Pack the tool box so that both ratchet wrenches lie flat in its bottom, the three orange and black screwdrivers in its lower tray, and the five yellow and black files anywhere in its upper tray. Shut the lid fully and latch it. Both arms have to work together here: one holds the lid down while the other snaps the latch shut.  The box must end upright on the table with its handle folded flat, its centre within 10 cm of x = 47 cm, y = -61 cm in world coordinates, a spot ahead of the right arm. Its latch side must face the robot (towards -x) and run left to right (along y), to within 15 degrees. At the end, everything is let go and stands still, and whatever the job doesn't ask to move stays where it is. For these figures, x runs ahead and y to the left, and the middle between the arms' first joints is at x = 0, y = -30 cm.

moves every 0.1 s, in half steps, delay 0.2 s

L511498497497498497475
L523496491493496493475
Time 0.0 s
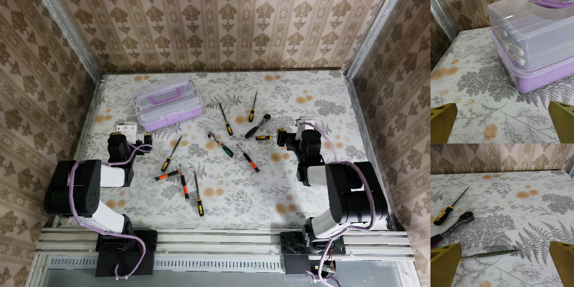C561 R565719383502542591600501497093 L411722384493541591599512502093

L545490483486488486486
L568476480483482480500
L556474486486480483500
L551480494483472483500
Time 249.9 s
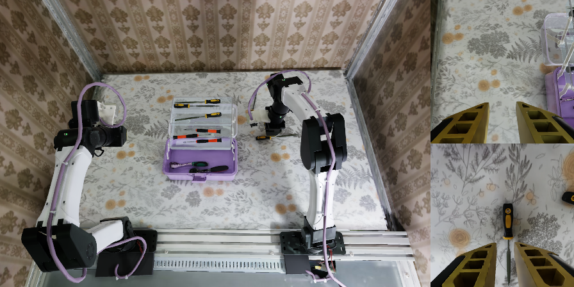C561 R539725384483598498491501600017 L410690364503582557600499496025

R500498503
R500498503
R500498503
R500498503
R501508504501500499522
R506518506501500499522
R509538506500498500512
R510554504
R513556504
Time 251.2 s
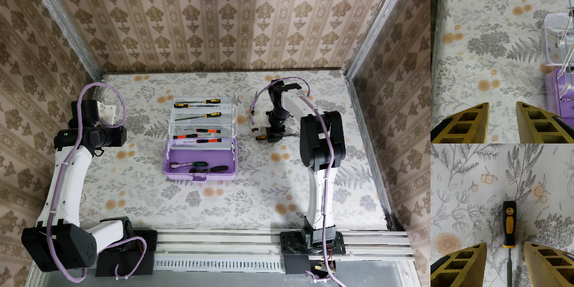C561 R540733385483599497491502600038 L410690364503582557600499496025

R503526503
R501522501
R503520500
R501520501
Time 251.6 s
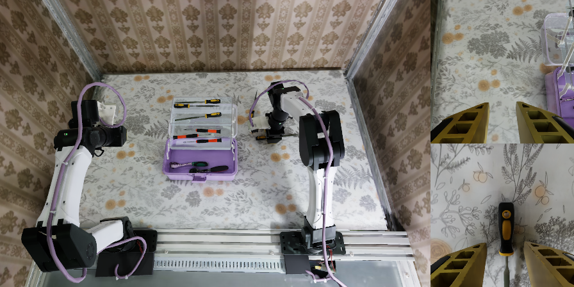C561 R540737386483599498490500600038 L410690364503582557600499496025

R503518500
R501516499
R501512499
R501508499
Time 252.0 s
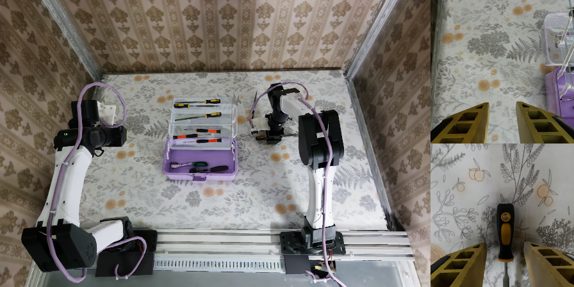C561 R540739386483599498490500600038 L410690364503582557600499496025

R501508499
R501508499
R501508499
R501508499
R501508499
R501508499500500500461
R501508499500500500461
R503508494497500500483
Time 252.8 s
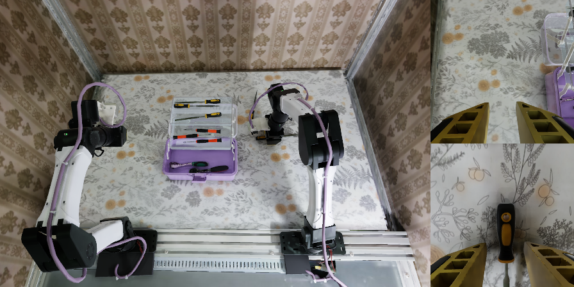C561 R540739386483599499490500600028 L410690364503582557600499496025

R503508494497500500484
R503508494497500500484
R503508494497500500484
R503508494
R503508494
R503508494
R503508494
R503508494
R503508494
R503508494
R503508494
R500492497
R500476500
R500442500500500497490
R500408500503500497490
R499370501510500493490
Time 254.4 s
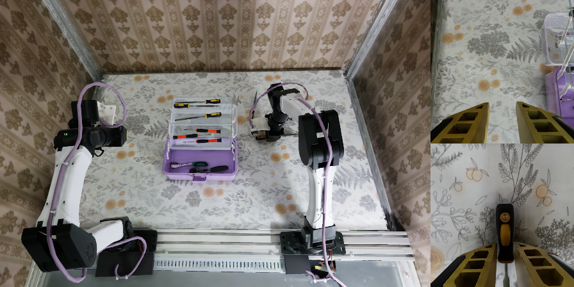C561 R540739386483599499490499599016 L410690364503582557600499496025

R499338499514500491490
R497356494513500493490
R496342493518500493490
R493340484518500493490
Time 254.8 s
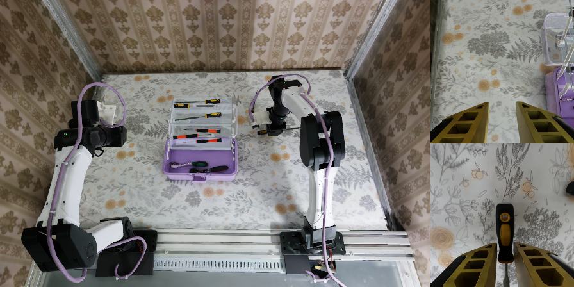C561 R541728388486599501490497599016 L410690364503582557600499496025

R491326483524500493490
R491354483521502496490
R494346480525504497490
R496344479528506497490
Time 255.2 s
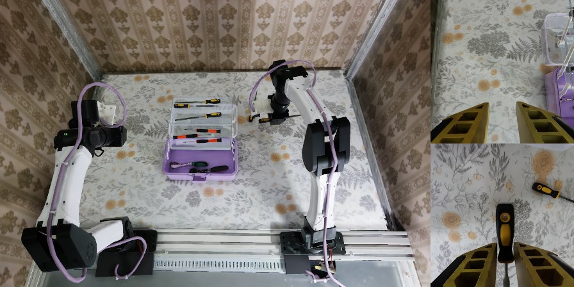C561 R541710390489599510488488599016 L410690364503582557600499496025

R494326483537506497490
R493354482531504500490
R487358479534504503490
R483368480534506503490
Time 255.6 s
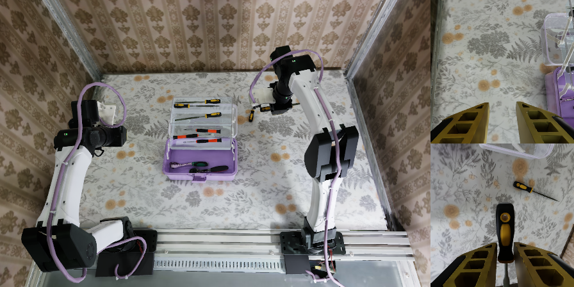C561 R541692390491597523488476596016 L410690364503582557600499496025

R455384486533506504490
R429392489534506505490
R438412486528508505490
R433430488524510507490
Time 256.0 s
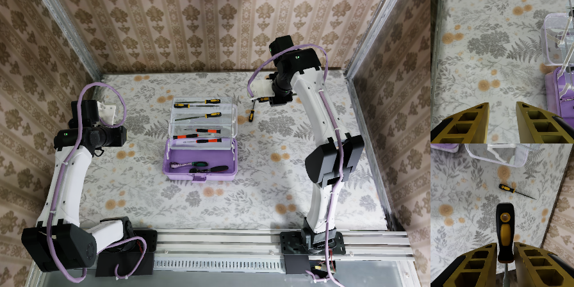C561 R537680390491594534488465593016 L410690364503582557600499496025

R434438496523512508490
R421438503523512508490
R434448505520510508490
R432468506516510507490
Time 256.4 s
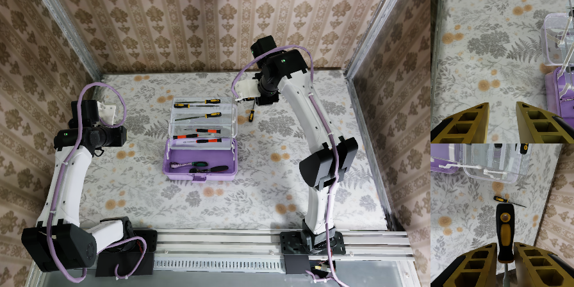C561 R525675388490591540488459590016 L410690364503582557600499496025

R432482506513512507490
R417476510518512510490
R429472506517510511490
R427466509523510514490
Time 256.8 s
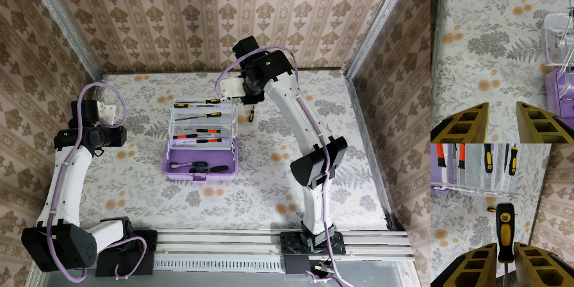C561 R515673389490589544489455589016 L410690364503582557600499496025

R422458519527512518490
R407456526533512521490
R418458523528510520490
R417460522530510521490
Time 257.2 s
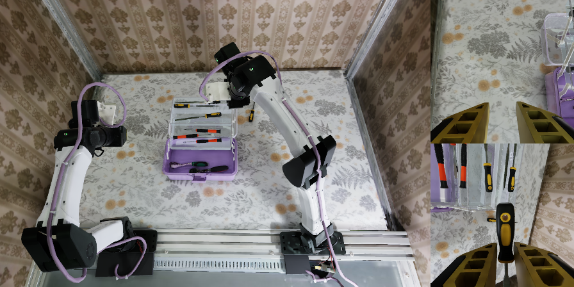C561 R504674388489587547491452587016 L410690364503582557600499496025

R415454526534512525490
R403450527538512529490
R417456522533510527490
R414468522530510527490
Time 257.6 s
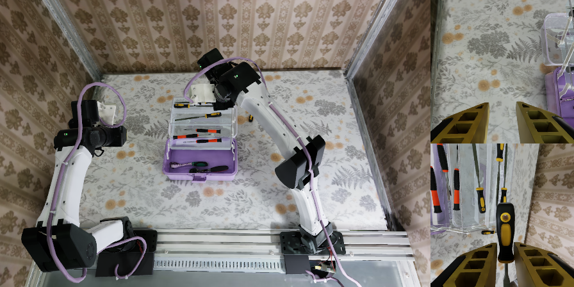C561 R493674389485582555494444583016 L410690364503582557600499496025

R412474523530512527490
R400472525530512530490
R395490520527512527490
R401504520523512522490
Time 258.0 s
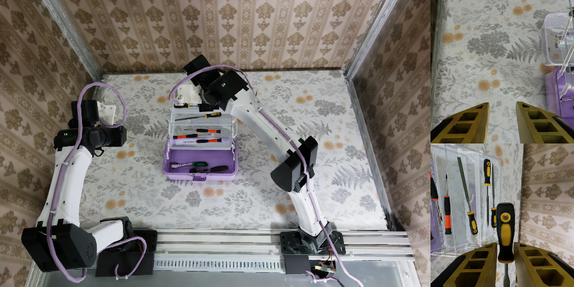C561 R482673390480575563499436577016 L410690364503582557600499496025

R428490519519512521490
R453496519513512515490
R469502517507512510490
R472512514506510506490
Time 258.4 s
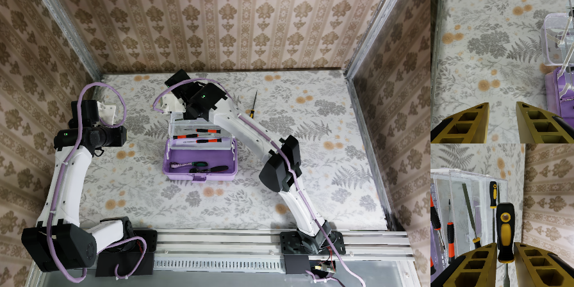C561 R470683391481574564500434575016 L410690364503582557600499496025

R476530513503510503490
R482542507500508500490
R484538504499508501490
R484526504500506503490
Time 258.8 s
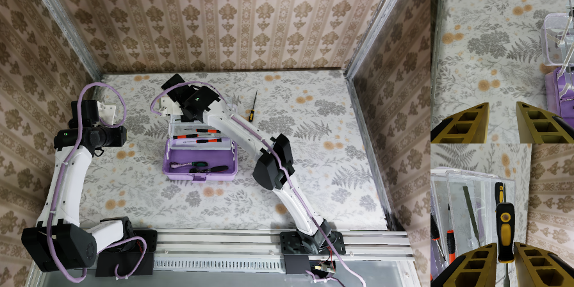C561 R468690393484576563500436577016 L410690364503582557600499496025

R484522507503506506490
R486518509506506506490
R485514510506506508490
R483502514510506513490
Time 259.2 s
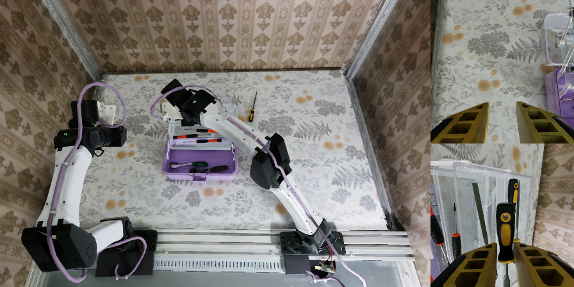C561 R468698393488579560498439579016 L410690364503582557600499496025

R480496517511506514490
R480492514510506513490
R479478516513506515490
R479480516513504515490
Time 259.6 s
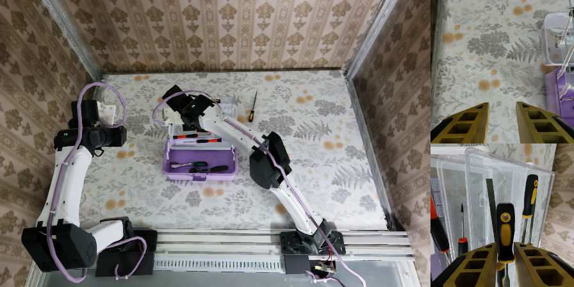C561 R469705392490580559497441581016 L410690364503582557600499496025

R482488516511504514490
R483486511509504511490
R487486504507504510490
R489486503504504510490
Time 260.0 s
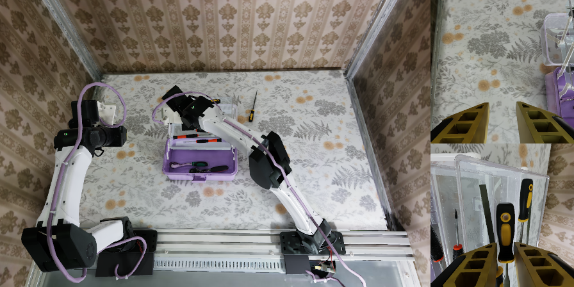C561 R467705394488578561498438579016 L410690364503582557600499496025

R489486503504504510490
R489486500503502508490
R489486500503502508490
R489486500503502508490
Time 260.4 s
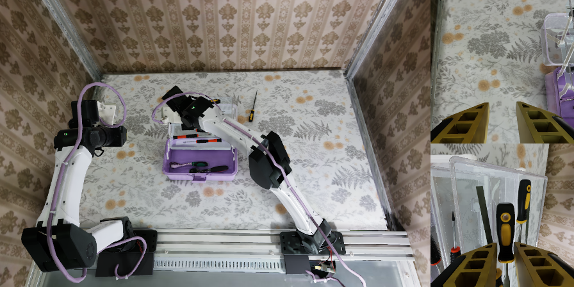C561 R467705395488577562499437578016 L410690364503582557600499496025

R490486501503502508490
R489486500503502508490
R490486501503502508490
R490486501503502508490
R490486501503502508490
R489486500503502508490
R490486501503502508490
R490486501503502508490
R490488501503502508490
R492486500503502508490
R492486500503502508490
R491486497501502507490
R491486497501502507490
R491486497501502507490
R494486497501502507490
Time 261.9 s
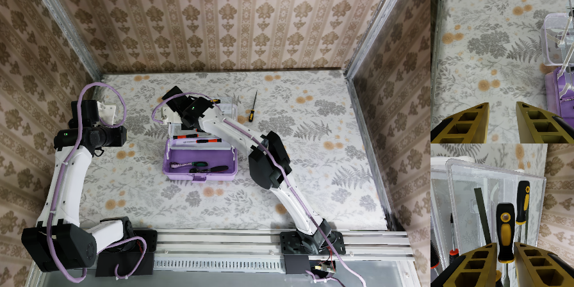C561 R467705395487577563500437577016 L410690364503582557600499496025

R494486497501502507490
R494486497500502506490
R493486496
R493486496
R493484496501502504514
R494486497501502504507
R494486497501502504506
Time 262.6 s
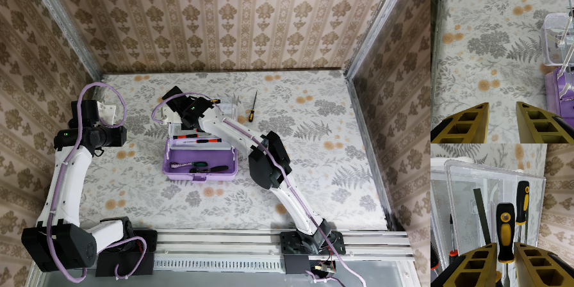C561 R467705395487577563501437577016 L410690364503582557600499496025

R496492493
R496490493
R496490493
R496490493
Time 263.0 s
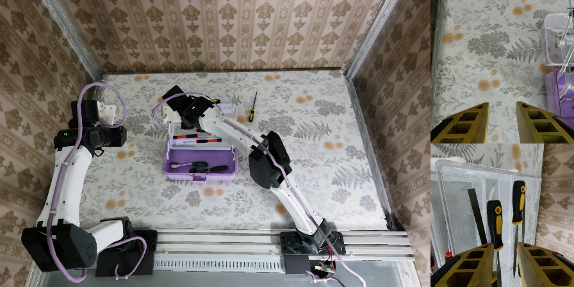C561 R467704396487576564501436577023 L410690364503582557600499496025

R496490493
R496490493
R496478490
R496468487500500506500
R496436482501500507500
R498408476504502510500
R513390479503508514500
R524382484503514520500
R549394495500526525500
R572406507496534530500
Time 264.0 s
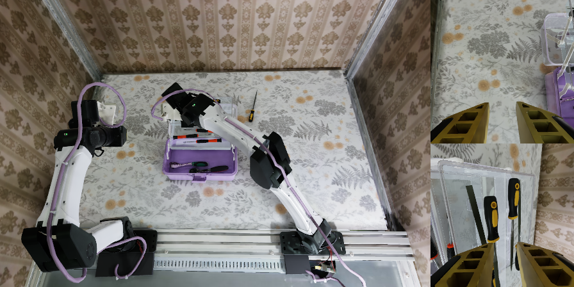C561 R468701395488577563503437577023 L410690364503582557600499496025

R564414510497530528500
R578428518496534527500
R579446516493536527500
R561454507493530524500
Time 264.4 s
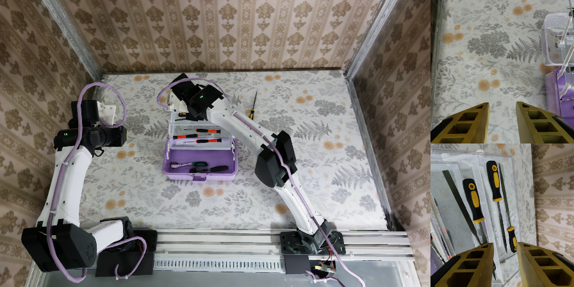C561 R476694397490578562519440578023 L410690364503582557600499496025

R569452509492532526500
R574448511493536527500
R561444507496530524500
R569442509496534527500
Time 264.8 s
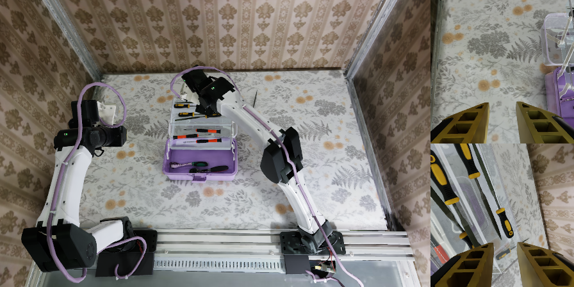C561 R486695401495581559535446577023 L410690364503582557600499496025

R572440512497538528500
R558438507499532527500
R567438509499536527500
R569434512499538527500
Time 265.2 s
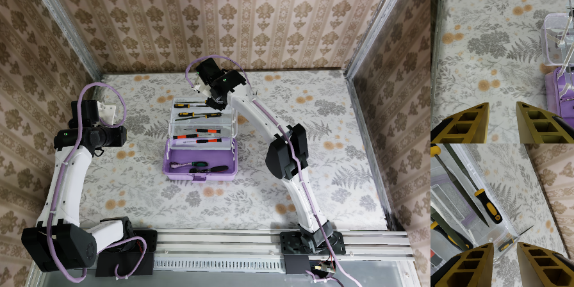C561 R497696405499584555552454572023 L410690364503582557600499496025

R552430510502530524500
R561432515503534525500
R567452515500538525500
R554464508499530521500
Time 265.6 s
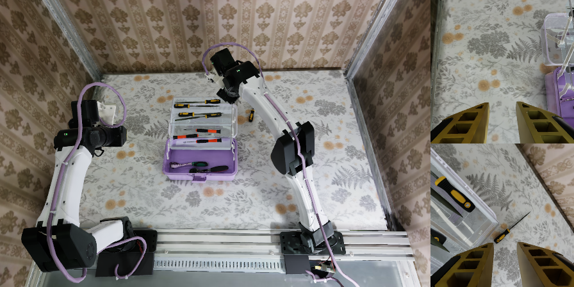C561 R508693409501585553568461562023 L410690364503582557600499496025

R561464515502536524500
R564464521502540527500
R545464514503530523500
R541478512502534521500
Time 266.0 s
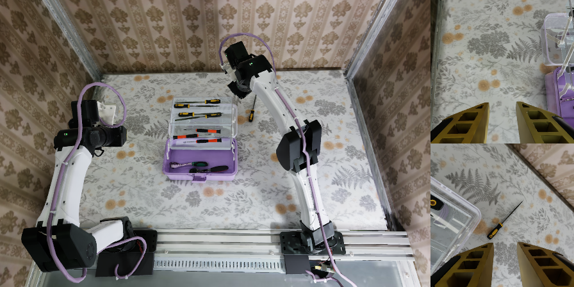C561 R519693412503587550580468550023 L410690364503582557600499496025

R534506508496538521500
R521536504489544523500
R514564503485550521500
R508586500482552521500
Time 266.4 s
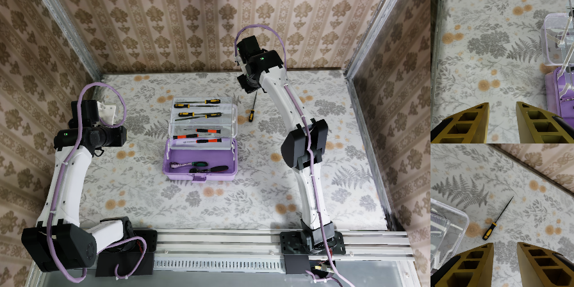C561 R526692415504587550591476535023 L410690364503582557600499496025

R503590497485554521500
R503562494489540517500
R500556503496540518500
R497552511500538517500
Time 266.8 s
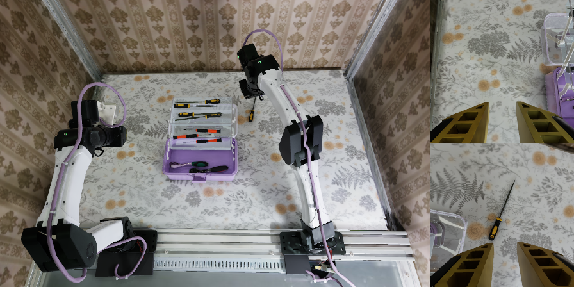C561 R528705414507592539598486515023 L410690364503582557600499496025

R499552513502538516500
R499546516503534514500
R499540516503530514500
R500536514503526511500
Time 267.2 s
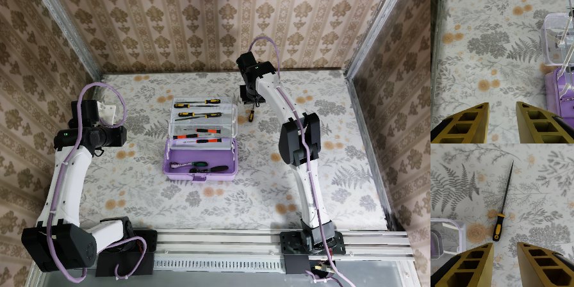C561 R528714413508594534600491499023 L410690364503582557600499496025

R499530513501524510500
R499526513501520507500
R499520510501516507500
R499518510501514507500
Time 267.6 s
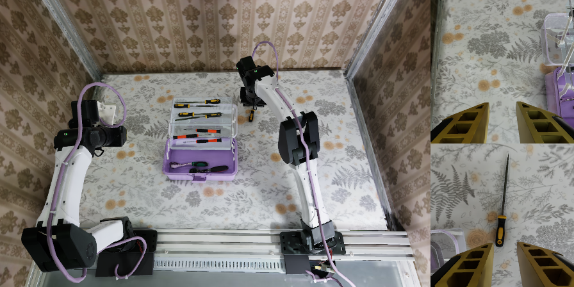C561 R528719413509594533599495487023 L410690364503582557600499496025

R500516508501514507500
R500520508501514507500
R501520507500512506500
R501516507500508503500
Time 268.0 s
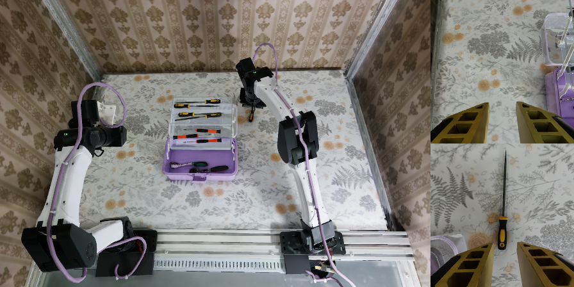C561 R528721413508594533598497482023 L410690364503582557600499496025

R501510507500506503500
R499506507
R499504507
R500502508
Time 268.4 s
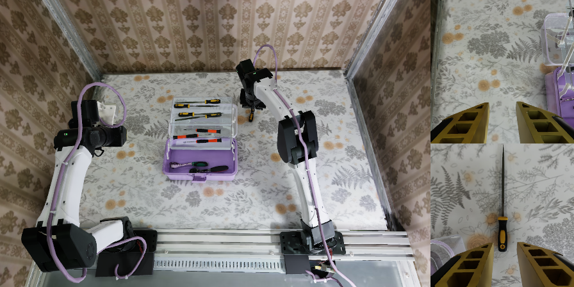C561 R528723413509595532598498479023 L410690364503582557600499496025

R500502508
R500502508
R500500508
R500500508
R500500508
R500500508
R500500508
R500500508
R500498508
R499496507
R497492509
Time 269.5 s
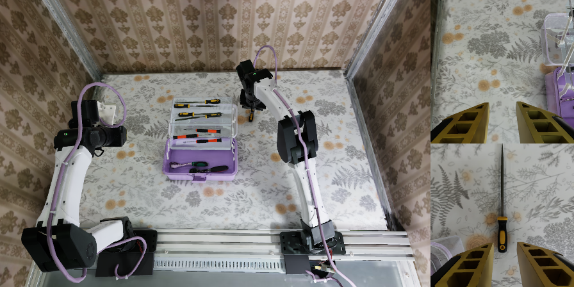C561 R529724413509595531598498478023 L410690364503582557600499496025

R496490507
R496490507
R496490507
R496490507
R496488507
R496490507
R497490506
R497490506
R497490506
R496500507504500501516
R496510507504500501516
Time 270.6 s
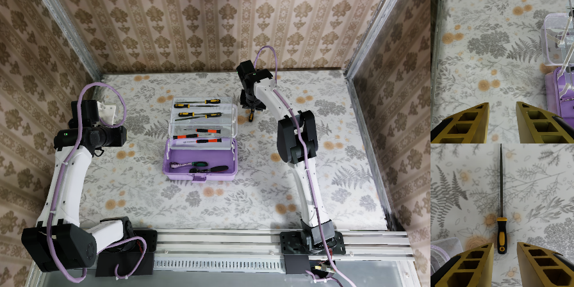C561 R529725413509595530597498477023 L410690364503582557600499496025

R494532506503500500509
R497550500
R497556497
R497552500
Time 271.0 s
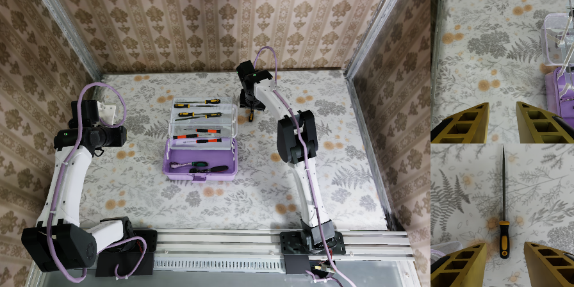C561 R528726415508594532597500477038 L410690364503582557600499496025

R496544501500502500500
R496536501
R497530500
R497528497
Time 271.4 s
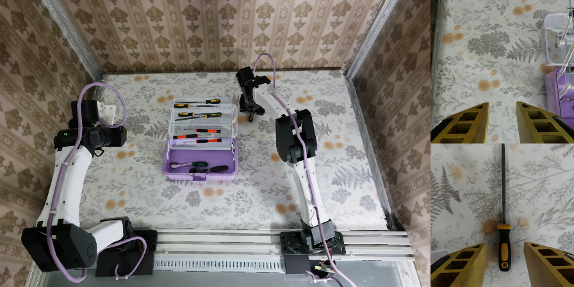C561 R528733415508594532597499477038 L410690364503582557600499496025

R499526496
R499526493
R499528493
R499526493
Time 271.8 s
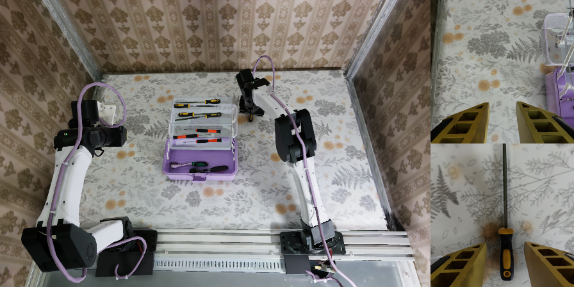C561 R528736415508594533597500476038 L410690364503582557600499496025

R499522493
R499518493
R499514493
R499514493
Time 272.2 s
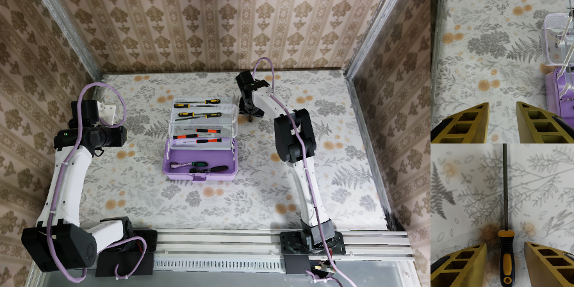C561 R528738415508594533597500476038 L410690364503582557600499496025

R500514492
R500512492
R500512492
R500512492
R499512490
R500512492
R500512492
R500512492
R500512492
R499512490
R500512492
R499508493
R499506496
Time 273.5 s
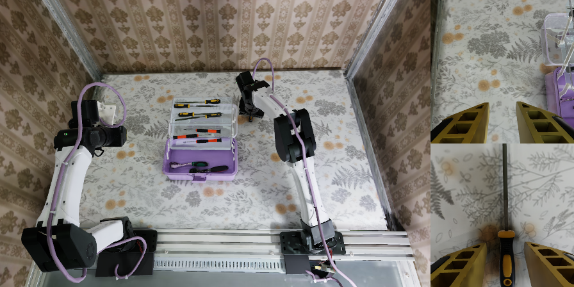C561 R528739415508594532597500476038 L410690364503582557600499496025

R499504496
R499504496500500497461
R499504496500500497461
R500506494499498499483
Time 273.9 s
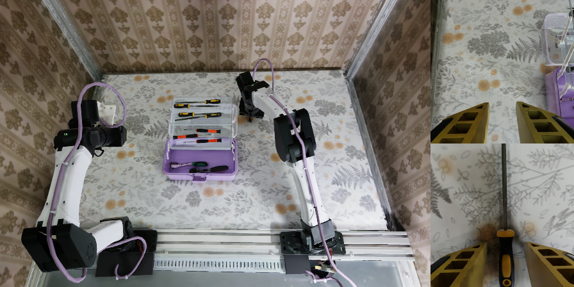C561 R528739415508594532597500476028 L410690364503582557600499496025

R500504494499500499484
R499504493499498499484
R500504494499498499484
R500504494
R499506493
R499504493
R500506494
R500504494
R500504494
R500504494
R499504493
R499504493
R500492497
R500478500
R499454499497490497490
R497430497499482496490
R494410497497468494490
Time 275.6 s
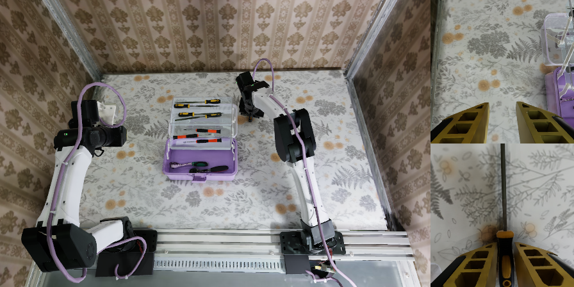C561 R528738415508594532597500476016 L410690364503582557600499496025

R493402490494458494490
R493390487496448493490
R494388483496442493490
R497388477497440494490
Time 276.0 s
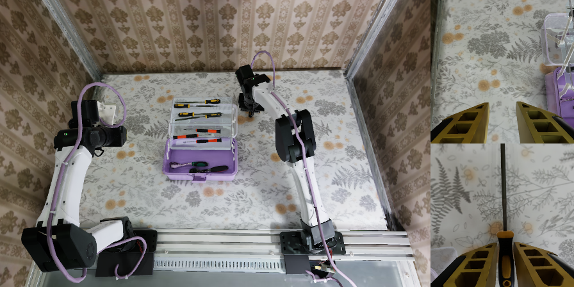C561 R527730416505594533599499488016 L410690364503582557600499496025

R497378480500440494490
R497374480506440497490
R494366480511438497490
R494372477514438497490
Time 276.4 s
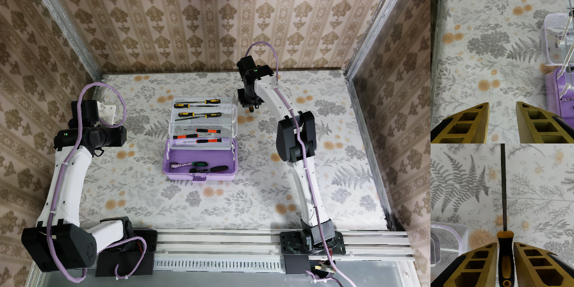C561 R525720416500595531599496513016 L410690364503582557600499496025

R493362479521440498490
R489354483527440501490
R486352480530440501490
R474374472524440501490
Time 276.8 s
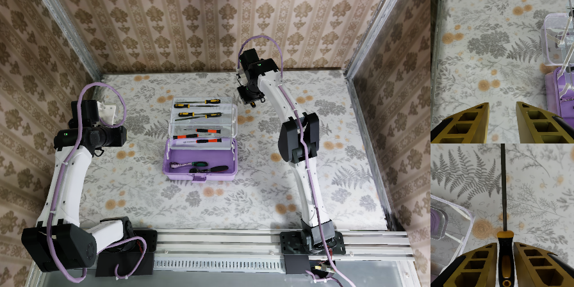C561 R524712415493594533592493539016 L410690364503582557600499496025

R466400463518440498490
R452428452510440496490
R440440441504438493490
R427442431504436493490
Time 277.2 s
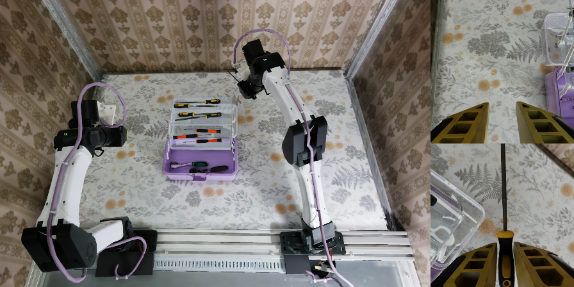C561 R521700414485591538580488560016 L410690364503582557600499496025

R419440431506434494490
R422448431507436496490
R429446433508436497490
R430448434510438499490
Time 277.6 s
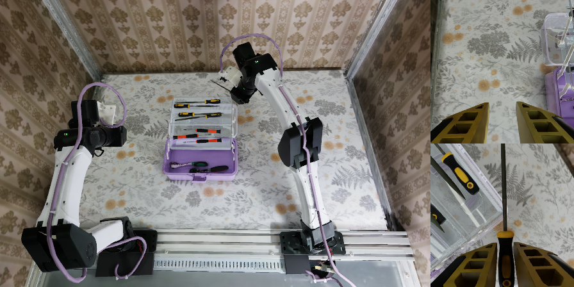C561 R511700407480593532560486579016 L410690364503582557600499496025

R430448431511438500490
R433450428511438500490
R433448428511438500490
R440454441511446503490
